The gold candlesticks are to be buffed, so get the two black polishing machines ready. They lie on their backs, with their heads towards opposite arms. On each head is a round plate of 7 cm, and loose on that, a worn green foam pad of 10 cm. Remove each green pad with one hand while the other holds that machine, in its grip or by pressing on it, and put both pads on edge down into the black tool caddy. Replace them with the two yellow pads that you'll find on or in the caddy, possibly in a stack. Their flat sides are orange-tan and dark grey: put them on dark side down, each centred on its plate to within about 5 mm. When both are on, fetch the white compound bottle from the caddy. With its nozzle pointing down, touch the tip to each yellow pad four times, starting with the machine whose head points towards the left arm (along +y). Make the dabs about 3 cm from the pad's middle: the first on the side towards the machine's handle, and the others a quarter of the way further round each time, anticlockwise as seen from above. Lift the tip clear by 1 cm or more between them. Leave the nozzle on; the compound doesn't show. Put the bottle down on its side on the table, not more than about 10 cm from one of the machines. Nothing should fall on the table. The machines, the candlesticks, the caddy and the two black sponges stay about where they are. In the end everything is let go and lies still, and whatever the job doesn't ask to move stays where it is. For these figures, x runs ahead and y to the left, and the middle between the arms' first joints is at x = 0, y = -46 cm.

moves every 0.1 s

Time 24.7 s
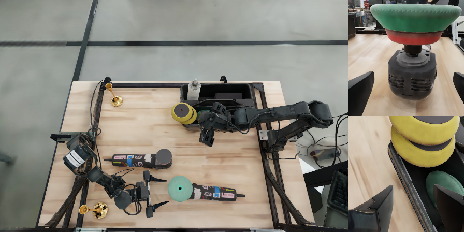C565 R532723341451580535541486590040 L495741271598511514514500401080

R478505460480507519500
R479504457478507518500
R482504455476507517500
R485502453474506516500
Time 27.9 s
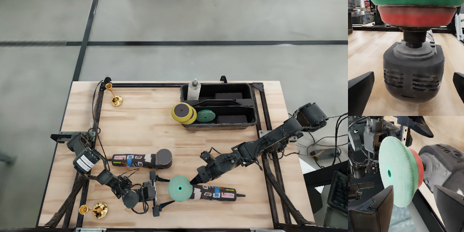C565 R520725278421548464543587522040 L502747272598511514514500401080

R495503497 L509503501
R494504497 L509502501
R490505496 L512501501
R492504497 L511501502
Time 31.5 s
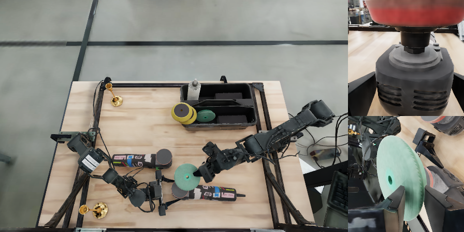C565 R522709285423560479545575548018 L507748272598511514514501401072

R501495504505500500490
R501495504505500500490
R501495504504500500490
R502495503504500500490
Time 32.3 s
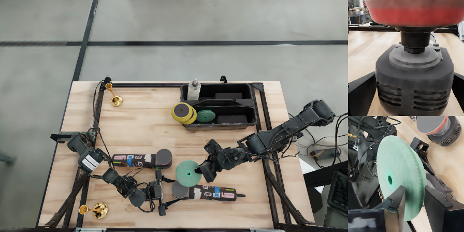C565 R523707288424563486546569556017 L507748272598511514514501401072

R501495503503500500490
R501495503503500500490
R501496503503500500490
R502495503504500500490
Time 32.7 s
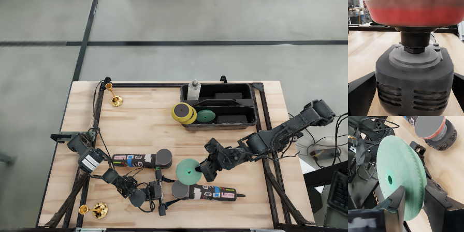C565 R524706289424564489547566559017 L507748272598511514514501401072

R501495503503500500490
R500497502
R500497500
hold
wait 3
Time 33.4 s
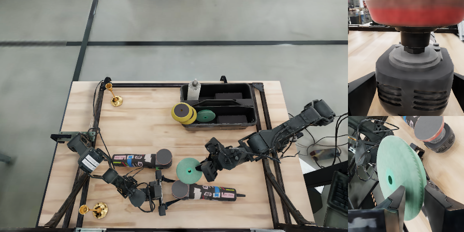C565 R524705290424564490547565561017 L507748272598511514514501401072

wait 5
R500501502501500500490
R500501508504499499490
R500502516508499498490
R500502523512499497490
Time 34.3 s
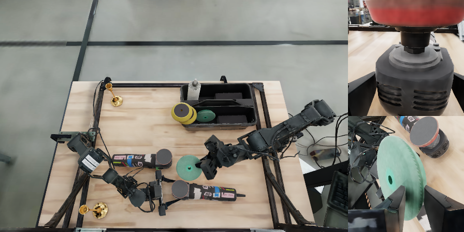C565 R524705294425566494547559566017 L507748272598511514514501401072

R502503530515498496490
R504503536518498495490
R507503541520497493490
R509503545522496491490
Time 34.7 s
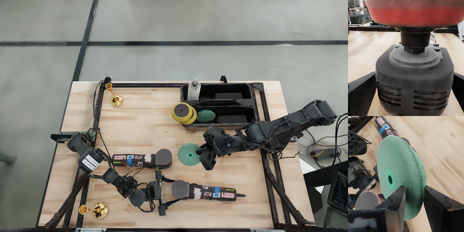C565 R526706309431572509548537580017 L507748272598511514514501401072

R512503547522495489490
R516502547522495487490
R520501548521494485490
R523501547521493483490
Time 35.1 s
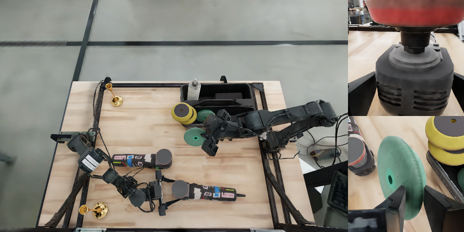C565 R532707328444578526544503590017 L507748272598511514514501401072

R526500545519492482490
R528499541517492482490
R529498538515492482490
R528498534513492482490
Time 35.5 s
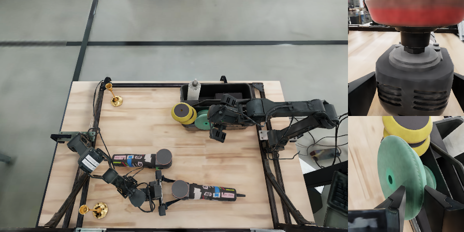C565 R543706345460583539531472591017 L507748272598511514514501401072

R528498530511492482490
R526498525509493484490
R523497520507494486490
R519497515505495489490
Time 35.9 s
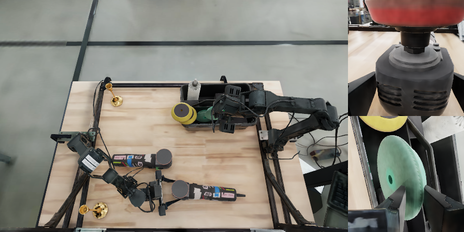C565 R553705354474585545514457589016 L507748272598511514514501401072

R515499511503497491490
R509499506501498495490
R503500503
R500500501
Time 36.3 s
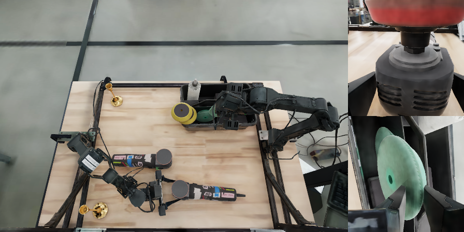C565 R556705357478586547510455589016 L507748272598511514514501401072

hold
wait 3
R497505499 L500500500500500500504
R495510499
R493514500 L500500500500500500514
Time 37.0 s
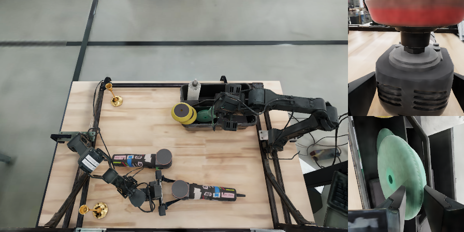C565 R555707356478586546509455589016 L507748272598511514514501401073

R493514500 L500500500500500500506
R493514500
R493514500
R493514500
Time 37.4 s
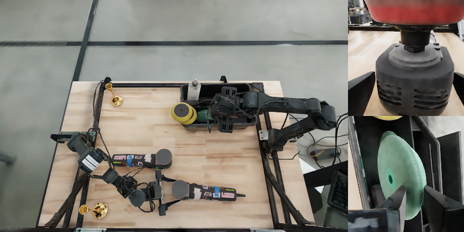C565 R552713356478586546509455589016 L507748272598511514514501401078

R496510500
R496510501499500499490 L497499500
R496512501 L495499499
R495514501 L494499499
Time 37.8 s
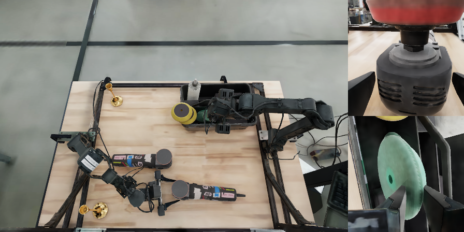C565 R550717357479586546509455589016 L506748272599511513513501401078

R495514500 L493499499
R495514500 L494499500
R496513501 L491496500
R497512501 L488495500499499500500
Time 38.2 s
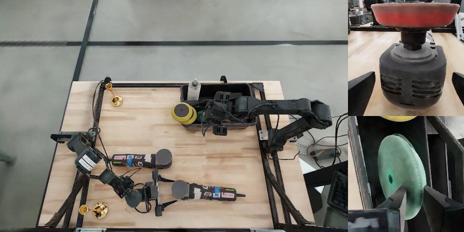C565 R548722357479586545509455589016 L503747272598511513513501401078

R498512501 L486494500498499500500
R498512501 L486494499
R497512500 L487494499498500500500
R498509500 L490496500
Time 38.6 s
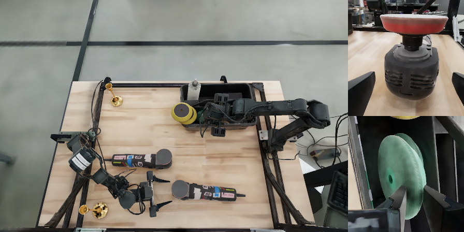C565 R547727357479586545509455589015 L497744271598511513514498401078

R499508501 L492492501497500500500
R498508501 L493489502495499499500
R498509501 L492487502494499499500
R498509500 L492488502494500499500
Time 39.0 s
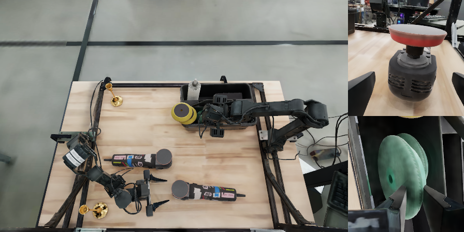C565 R546730357479586546509455589015 L495740271599511513514492401078

R498509500 L492488502495500500500
R498508500 L492488502495499500500
R499506501 L493487504494499499491
R499505501 L494488506494500499491
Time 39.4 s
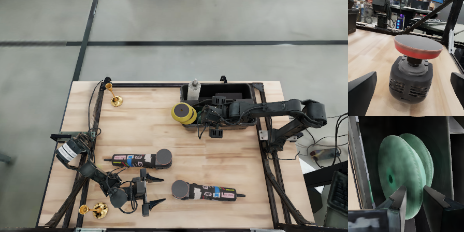C565 R546732357479586546509455589015 L492735272599511513515484402073

R499504501 L495488507494500499494
R499504500 L494488506494499500500
R500504501 L494488506493499500500
R500504501 L494488506493500499500
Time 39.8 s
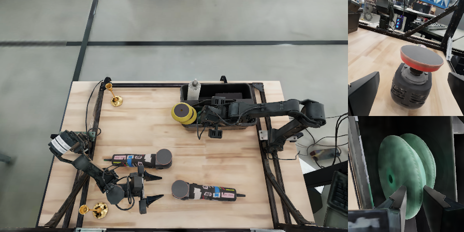C565 R545734358479586546509455589015 L489730275599512513515475404069

R500503500 L496492505496500499500
R499501500500500501506 L496493507496500500493
L496491509495500500493
R500501500 L496490511494499499500
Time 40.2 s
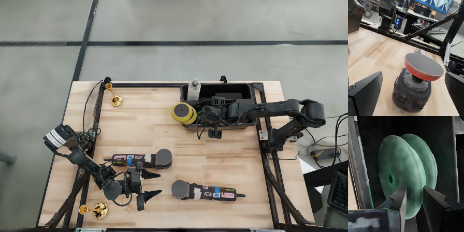C565 R545734358478586546509455589015 L488726277599512512515468406063

R501501500 L496490510494499499500
R501502500 L495490510494500499500
L495491510494500499500
L497493508495500500500
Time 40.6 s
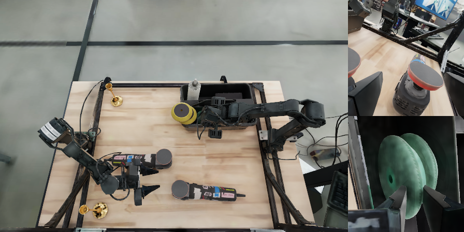C565 R545735358478586546509455589015 L486722281599511512515460409063

R500500500500500500514 L498494509495500500494
R500500500500499500509 L498494512494500499494
R500500500500500500505 L497494514494499499500
L497494513494499499500
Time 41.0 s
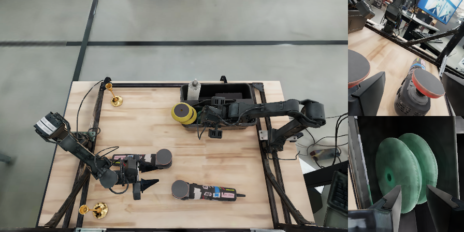C565 R545735358478586545509455589025 L485720286599511512516453413057

L497493513494500499500
L497493514494500500500
L498496510495500500500
R500498499 L498498511495499500494
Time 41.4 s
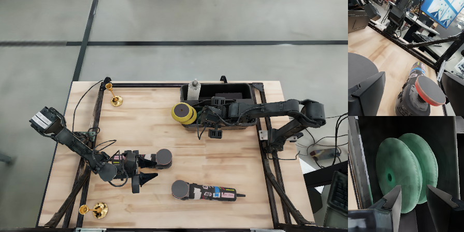C565 R545735358478586545509456589024 L484717290599512511516446417056

R500496499 L498497513495499499494
R500496499 L499496515494500499500
R501496500 L499497515494500499500
R501495499 L499496515494500499500
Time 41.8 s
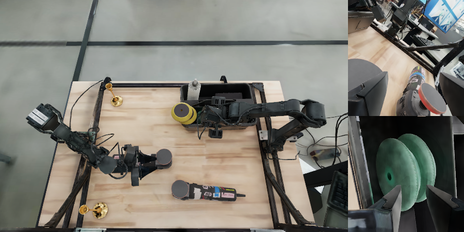C565 R546733357478586545509456589025 L484716296599511510515440422052

R500495499 L498496515494500499500
R499496499 L499497511495500500500
R500493499 L499499511495500500494
R501490499 L499499513495499499494
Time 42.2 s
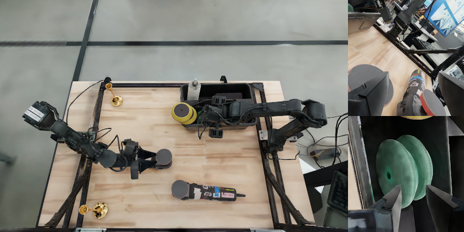C565 R546731357478586545509455589025 L483715301599512510515434426048

R501488498 L500499516494499499500
R501488498 L500498515494500499500
R501488498 L499498515494500499500
R502488498 L499499515494500500500
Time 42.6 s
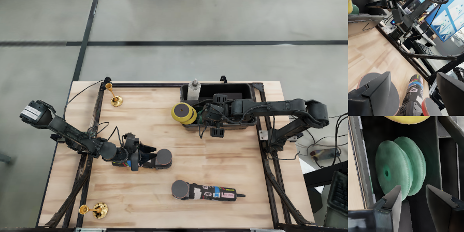C565 R546726356478586545509455589025 L483714307599511510515428432046

R501491499 L500500511495500500500
R500493499500500500510 L500499511496500499500
R500494499500500500510 L500500512495500499500
R501493499500500500507 L501500515494499499500
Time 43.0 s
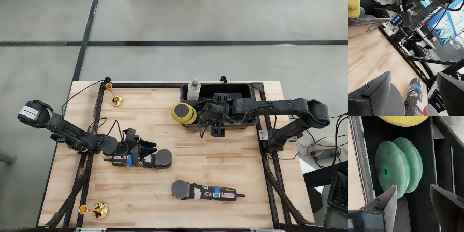C565 R546724356479587545508456589034 L483714312599511509515423438046

R501494499 L501500514494499500500
R500493499 L500500515494500500500
R500494499 L500500515494500499500
R500495499 L500500511496500499500
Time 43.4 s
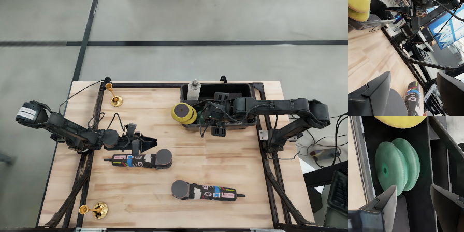C565 R546721355479587545508456589034 L484714317599511509514418445046

R500498500500500500507 L501500511495500499495
R500499500500500500507 L501501513494500500495
L501502515494500500500
R500499500 L501501515494500499500
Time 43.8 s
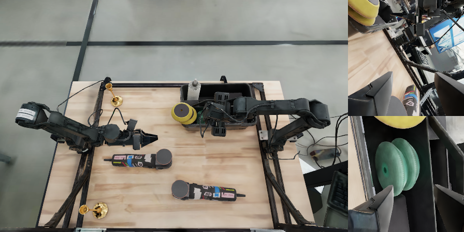C565 R546721355479587545508456589041 L484714323599511509514414451042

L501501515494500499500
L501502514494500499500
L500501510496499500500
L500501510496499500500
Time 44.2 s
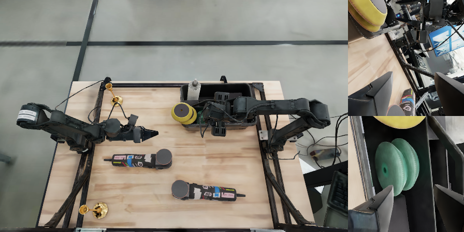C565 R546721355479587545508456589041 L484714328599511509514410458042

L502501512495500499500
L502502516494500499500
L502502515494500499500
L502502515494500500500
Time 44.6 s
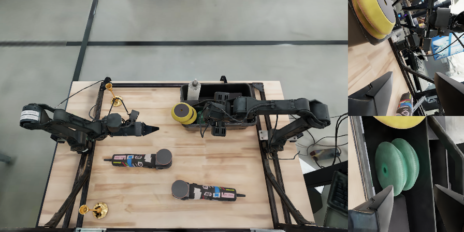C565 R546721355479587545508456589041 L485715333599511508513407465042

L502502515494500499500
L501501510496500499500
L501502510496500500500
L502503511494500500500
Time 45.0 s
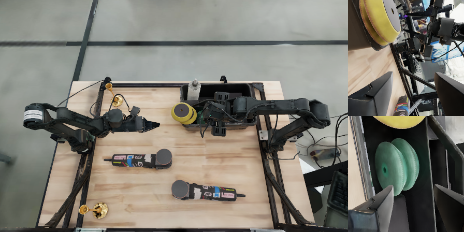C565 R547721355479587545508456589041 L485716338599511508512405472042

L503502515493499499500
L503502514494500499500
L503502514495500499500
L502503514494500499500
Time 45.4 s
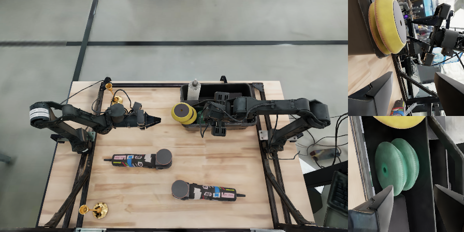C565 R547721355479587545508456589041 L487717344599510508511403480042

L502502510495500500500
L502502510496500500500
L503503509496500500500
L503502510496499499500
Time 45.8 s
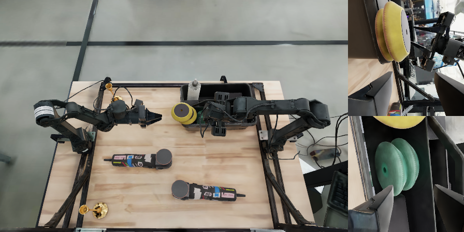C565 R547721355479587545508456589041 L487718348599510507511402486042

L502502509496499499500
L502502509496500499500
L502502508496500500500
L502502507497500500500
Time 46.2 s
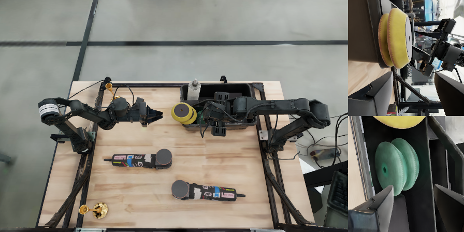C565 R547721355479587545508456589041 L488719351599510507510401492042

L502501506
L502501506498500500500
L501501505497500500500
L501502504
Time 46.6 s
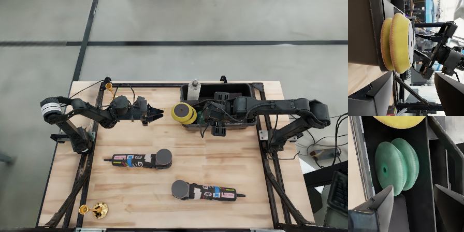C565 R547721355479587545508456589041 L489719353599510507510401495042

L501502504498500500500
L502501505498500499500
L502501505
L502502505498499500500
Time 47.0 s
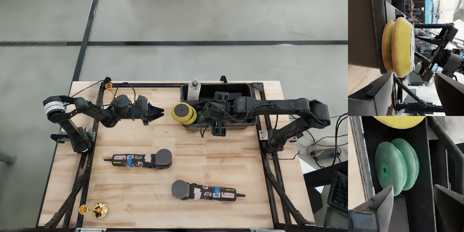C565 R547721355479587545508456589041 L489720355599509507509400497042

L502502504498499500500
L501501505497500500500
L501501505
L502501505498500500500
